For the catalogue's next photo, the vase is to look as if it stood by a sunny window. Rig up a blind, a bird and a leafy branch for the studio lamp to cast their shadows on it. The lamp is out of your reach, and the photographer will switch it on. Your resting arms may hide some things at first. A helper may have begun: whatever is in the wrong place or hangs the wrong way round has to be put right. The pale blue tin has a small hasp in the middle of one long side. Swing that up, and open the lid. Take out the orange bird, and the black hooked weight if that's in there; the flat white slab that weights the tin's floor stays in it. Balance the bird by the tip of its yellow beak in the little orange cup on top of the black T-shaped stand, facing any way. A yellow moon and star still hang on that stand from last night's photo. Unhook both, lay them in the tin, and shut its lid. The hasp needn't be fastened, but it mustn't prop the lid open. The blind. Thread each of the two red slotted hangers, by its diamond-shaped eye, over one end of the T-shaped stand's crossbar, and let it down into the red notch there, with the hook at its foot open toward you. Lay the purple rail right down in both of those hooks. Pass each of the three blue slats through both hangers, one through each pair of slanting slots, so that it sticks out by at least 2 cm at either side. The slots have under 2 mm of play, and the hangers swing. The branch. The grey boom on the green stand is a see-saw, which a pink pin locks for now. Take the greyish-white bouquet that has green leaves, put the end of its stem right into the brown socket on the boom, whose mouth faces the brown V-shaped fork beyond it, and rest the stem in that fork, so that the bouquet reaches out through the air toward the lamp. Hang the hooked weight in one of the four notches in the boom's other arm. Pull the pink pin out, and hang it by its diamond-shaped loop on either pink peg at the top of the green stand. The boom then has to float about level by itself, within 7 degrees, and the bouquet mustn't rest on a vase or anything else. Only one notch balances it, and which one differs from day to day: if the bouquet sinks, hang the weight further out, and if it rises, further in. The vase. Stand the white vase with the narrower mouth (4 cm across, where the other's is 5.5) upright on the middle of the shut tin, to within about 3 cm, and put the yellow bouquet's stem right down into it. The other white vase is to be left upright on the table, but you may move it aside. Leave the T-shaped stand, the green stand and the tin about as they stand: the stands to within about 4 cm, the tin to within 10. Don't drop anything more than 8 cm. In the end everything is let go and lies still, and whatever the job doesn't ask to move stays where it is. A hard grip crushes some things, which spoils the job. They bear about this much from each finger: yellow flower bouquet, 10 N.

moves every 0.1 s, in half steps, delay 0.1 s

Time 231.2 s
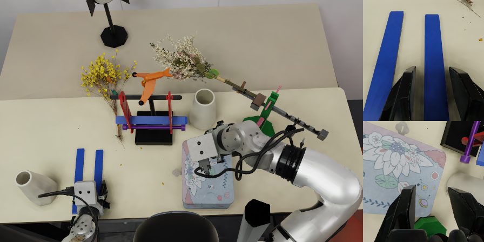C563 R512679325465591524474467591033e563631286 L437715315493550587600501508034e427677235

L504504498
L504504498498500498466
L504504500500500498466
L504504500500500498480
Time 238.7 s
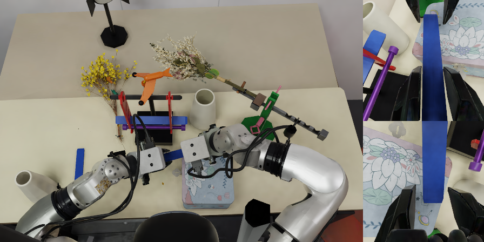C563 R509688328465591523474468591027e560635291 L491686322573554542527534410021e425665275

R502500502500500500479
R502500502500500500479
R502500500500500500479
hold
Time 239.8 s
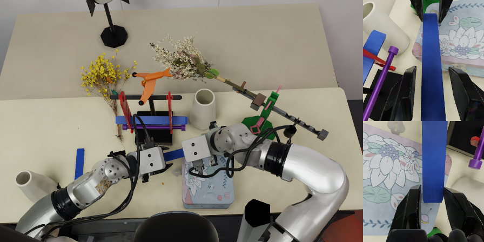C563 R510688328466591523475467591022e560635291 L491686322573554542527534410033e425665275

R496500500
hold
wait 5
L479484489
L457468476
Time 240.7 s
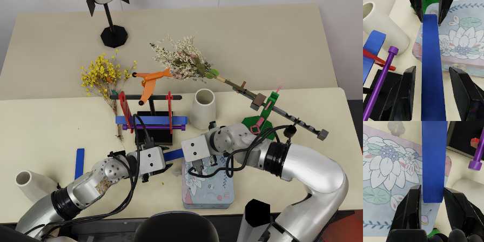C563 R509688328465591523474468591022e560635291 L490686322573554542527534410034e424665274

L451458486505498486466
L460454504507496472466
L467460526512492461482
L466462538516490459500
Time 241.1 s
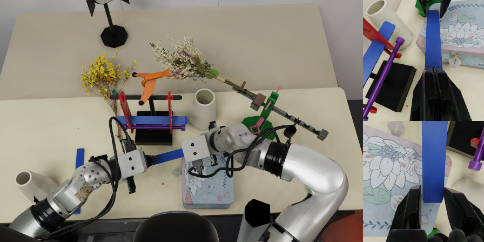C563 R509688328465591523474468591022e561635291 L482681320576548545532532411000e420661265

R520478505502500504490 L470474537516490461500
R542458510506500508490 L470482535516490465500
R545450512507500510490 L475492529513492473500
R545454518516498497490 L475506527509492472500
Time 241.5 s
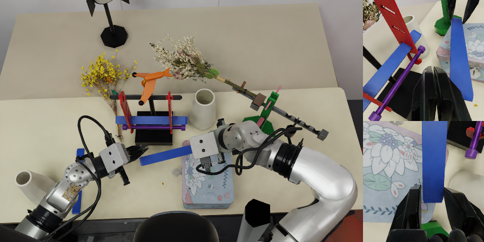C563 R514684329463590524477466591022e564634287 L477678326581525552546528416000e420667261

R553456527523500485490 L475520525504490468500
R543468524521502485490 L481520517501492476500
R543476520519502479490 L487528511497492476500
R547476520521502473490 L494538510494492470500
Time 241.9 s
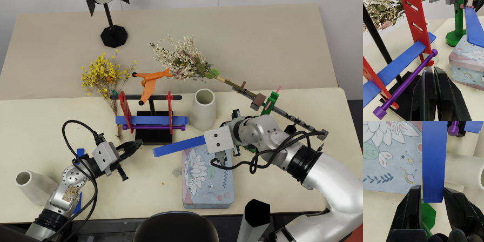C563 R523678333469589534475458587022e567632282 L473680330581509558555521419000e424675260

R555476527524506467490 L499544512490490461500
R557482529524510467490 L503540512488488461500
R554490535519520481490 L513530515488488461500
R554494539518528493490 L519522517486486461500
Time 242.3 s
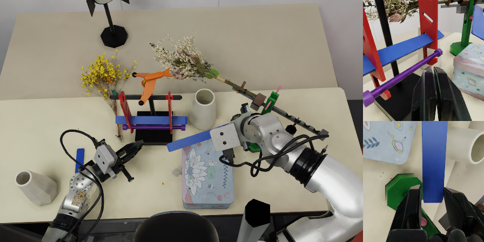C563 R531674337485587547470451582022e568630281 L473687333577494564564504423000e429683260

R536500538513530511490 L525514521486486461500
R522506533507530522490 L531508522488486461500
R507506526502526530490 L533502522488488463500
R497502522502520530490 L531500518488490469500
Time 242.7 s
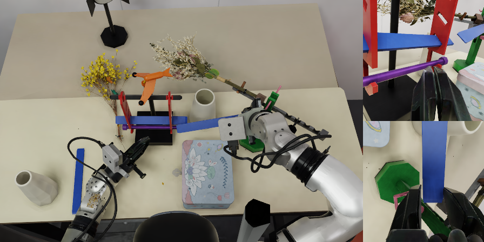C563 R537675343489583554486445582022e568632281 L476689337567482572570482431000e436689260

R495500516503516526490 L529496513489492475500
R496498510503510516490 L524500505493498486500
R496496504502504508490 L524496503495500488500
R498496502 L524494503495500486500
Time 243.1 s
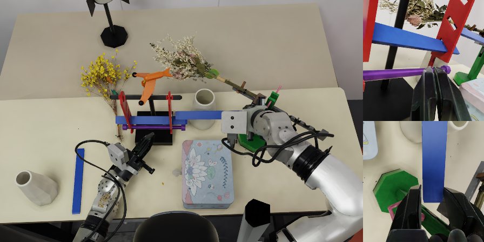C563 R537676346484581556500443582022e568633281 L479689340559478578571469437000e441692261

L528494503495500484500
L528492503495500484500
L530492504495500484500
L526494501497500488500
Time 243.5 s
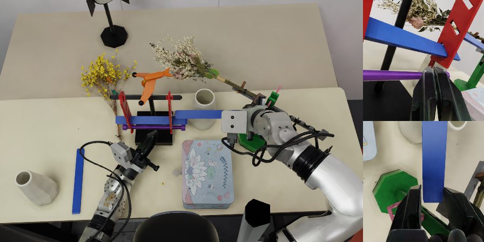C563 R537675346483581557501443582022e568633281 L481689342554476581571461441000e444693262

L522496497498504494500
L516496495
L516496495
L516496495
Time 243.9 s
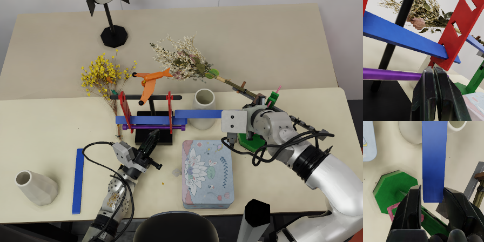C563 R537675346483581557501443582022e568633281 L482689342552476582570458443000e445694262

L516496495
L514496495
L508496496
L506498498
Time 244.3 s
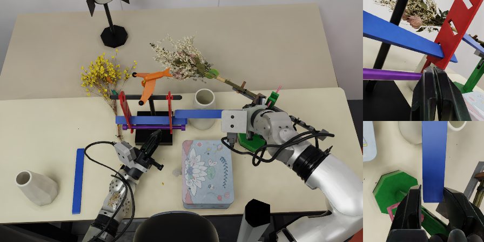C563 R537675346483581557501443582022e568633281 L483689342554475581569457441000e445694262

hold
hold
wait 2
L498502504492490510500
L496506508483482517500
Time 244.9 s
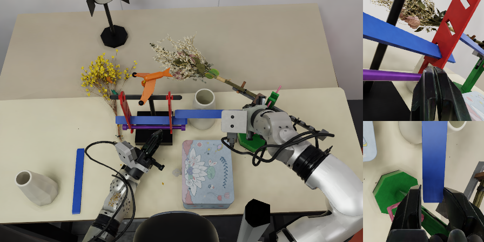C563 R537675346483581557501443582022e568633281 L484688342553476581569457442000e445694262

L496506504479478525500
L494510504477476529500
L492510502478474531500
L490510501480474531500
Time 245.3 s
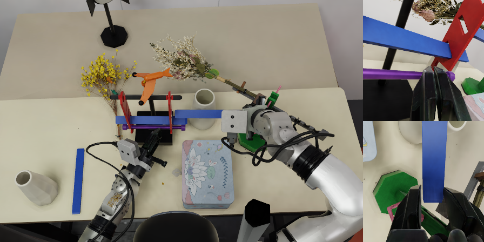C563 R537675346483581557501443582022e568633281 L482689343544494590581461457000e442693262

L488504501482472531500
L486502499482472531500
L486502497484472533500
L484502497486474533500
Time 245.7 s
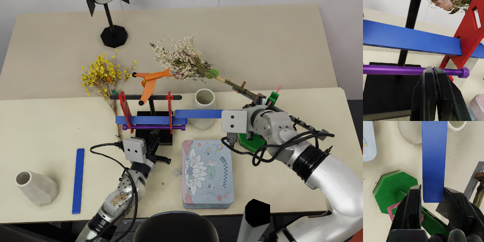C563 R537675346483581557501443582022e568633281 L481690343529511595593472475000e442692264

L482500495486472535500
L480498495488472535500
L484504505488476531500
L483510515491478528500
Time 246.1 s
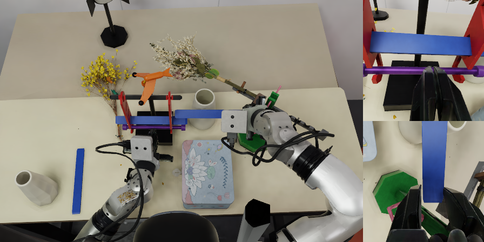C563 R537675346483581557501443582022e568633281 L479689343510522597599491492000e443691268

L486518531493486516500
L488522539496492510500
L488516531498496504500
L493508516
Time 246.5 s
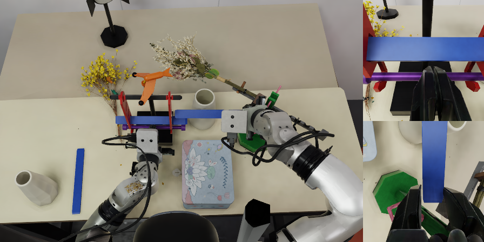C563 R537675346483581557501443582022e568633281 L478691348502526596600499498000e446690273

L494502506
L494506502
L494514498
R494500500 L494514498
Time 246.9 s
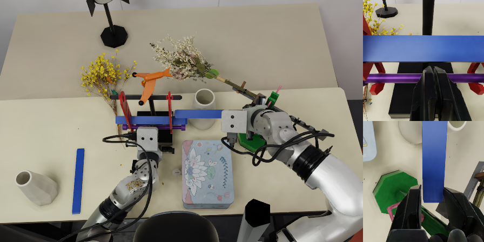C563 R537675346483581557501443582022e568633282 L478693349502526596600499498000e447690273

R486500501 L494510500
R480500501 L494510500
R478500499 L494510500
R484498499 L494510500
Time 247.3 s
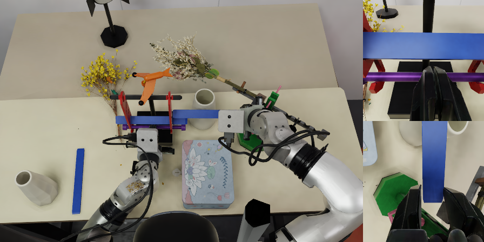C563 R535676346484581556502443582022e567633283 L478693349502525597600498498000e446690273

R484498499 L494510500
R480498499 L494510498
R478498499 L496510498
R482498499 L498508498
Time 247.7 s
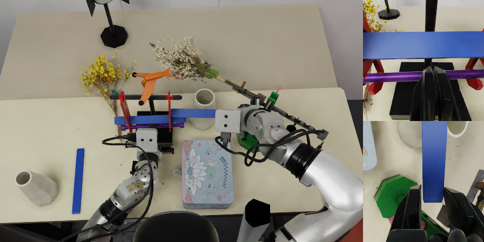C563 R534676346485581557503443582022e566633284 L477693349501524597600499499000e446690273

R484496499 L500508498
R486496497 L500506498
R486496497 L500506498
R488496497 L498506498
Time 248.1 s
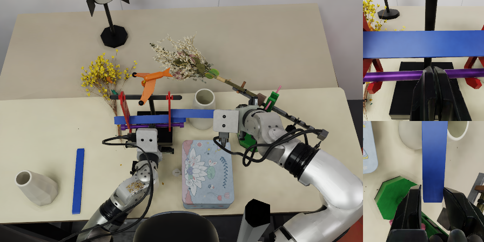C563 R533676346484581557503443582022e566633284 L477693349501524597600499499000e447690272

R492496500 L498504498
R494498500 L498504498
R494498500 L498506498
R496498500 L496504500
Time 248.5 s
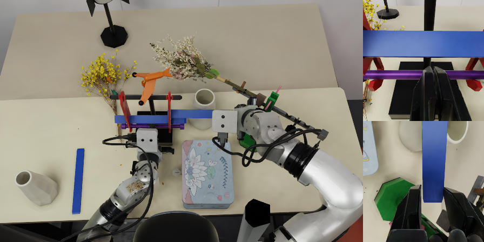C563 R532676346484581557502443582022e566633284 L477693349501525597600499499000e447690272

L496504500
L496504500
L496504500
L496506500
R480500499 L498504500
R460500500 L498504500
R450500501 L498504498
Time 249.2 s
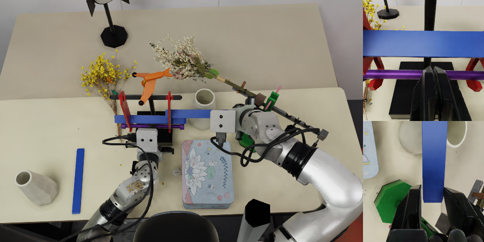C563 R529675346483580557501443582022e565632286 L477693349501525597600499499000e447690272

R450502499 L498504500
R450504499 L498504500
R450504499 L498504500
R458504500496506500490 L498504500
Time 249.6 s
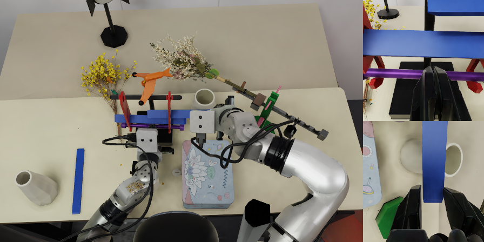C563 R518675346482580557500442581021e559632291 L477693349501525597600499499000e447690272

R464504500496506500490 L498504500
R482504501 L498504500
R486502503 L498504500
R486502503 L498504498
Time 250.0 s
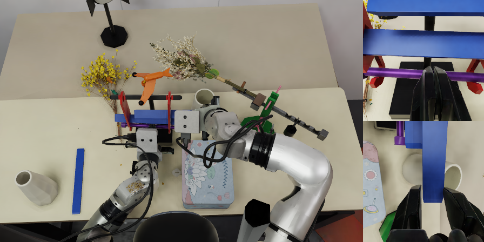C563 R510675346482581556501443582021e553632295 L477693349501524597600499499000e447690272

R486502503 L498504500
R492502502 L498504500
R492502502 L498506498
R492500502 L498504500
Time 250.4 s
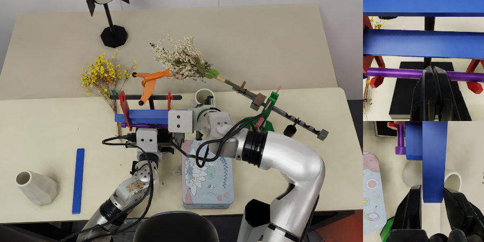C563 R507675346482581556501443582021e550632297 L477693349501524597600499499000e447690272

R492500502 L498504500
R488500501 L498504500
R488502501 L498504498
R494502502 L500504498
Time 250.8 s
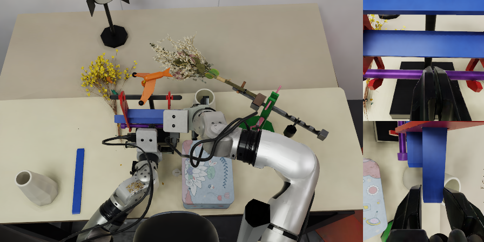C563 R504675346482581556501443582021e548632298 L477693349501524597600499499000e447691272

L498504500
R504502500 L500504500
R504502500 L498504500
R506502500 L498504500
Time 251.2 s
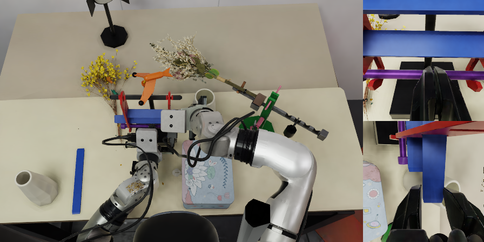C563 R503675346482581556501443582021e547632298 L477693349501525597600499499000e447691272

R504502500 L498504500
R504502500 L498504500
R504502500 L498504500
R504502502 L498504500
R504502502 L498504500
L498504500
L498504500
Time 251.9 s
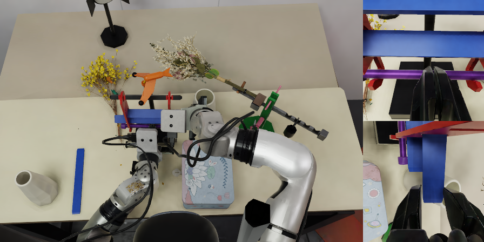C563 R504675346483581556502443582021e547632298 L477693349501525597600499499000e447691272

L498504500
R494502500 L498504500
R486502499 L498504500
R480500501 L498504500
R482498499 L498504500
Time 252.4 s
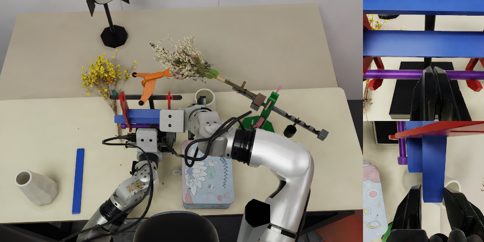C563 R503676347484581557502443582021e545633299 L477693349501525597600499499000e447691272

R484498499 L498504500
R484498499 L498504500
R478498499 L498504500
R478498499 L498504500
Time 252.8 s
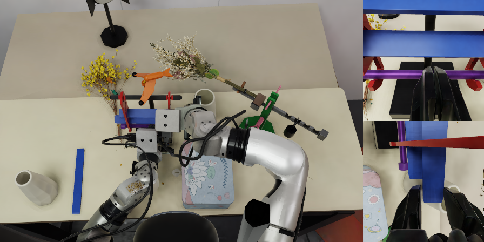C563 R501676347484581556502443582021e543633299 L477693349501525597600499499000e447691272

R484500497 L498504500
R490498498 L498504500
R494498498 L498504500
R494498498 L498504500
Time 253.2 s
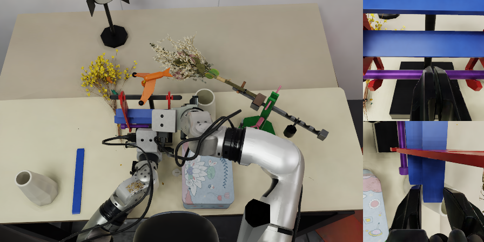C563 R499676347484581557502443582021e542633300 L477693349501525597600499499000e447691272

R494498498500498502514 L498504498
R494498498500498502513 L498504500
R494498500500498502510 L500504500
R496498502 L500504498
L498504500
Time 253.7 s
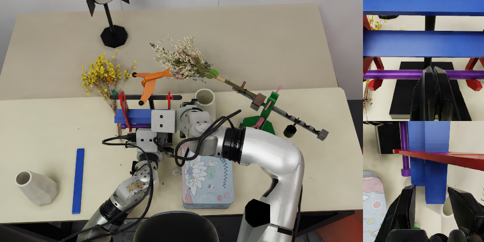C563 R498676346483582555502444583033e542633300 L477693349501525597600499499000e447691272

L498504500
L498504500
L498504500
L498504500
L498504500
L498504500
L500504498
hold
L498504500
L498504500
L498504500
L498504500
L498504500
L498504500
R505478482500498502500 L500504498
R510456466
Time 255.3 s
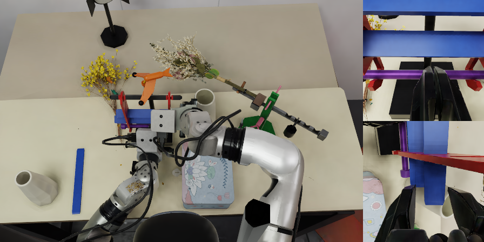C563 R498675346483581556502443582033e542632300 L477693349501525597600499499000e446691272

R508468458494482504500 L499492486
R504492460488470507500 L497478474
R504510468488462507500 L482480455496506504500
R504516470488458505500 L467480442494514504500
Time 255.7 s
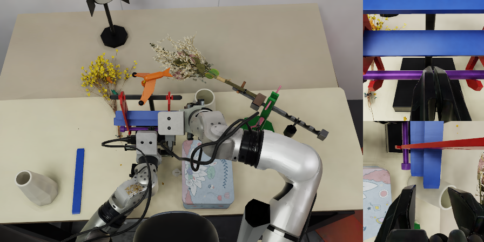C563 R501670341474582552497446584033e549630296 L476693345501527596600501499000e445690270

R503518474492462504500 L451490445494512500534
R503514478494466502500 L448502453492510496534
R501514478496468500500 L446484467503506488523
R501510486496478500500 L463472484509504488505
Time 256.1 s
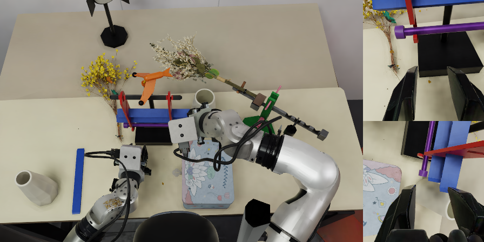C563 R502672338462583541481449584033e556631293 L466698334505539592600505492031e435688261

R505510486496480500500 L463472484511498489500
R507512486496478500500 L455476480511494489500
R511512485498476500500 L439484471508492490500
R507510486498482500500 L459472486512494491500
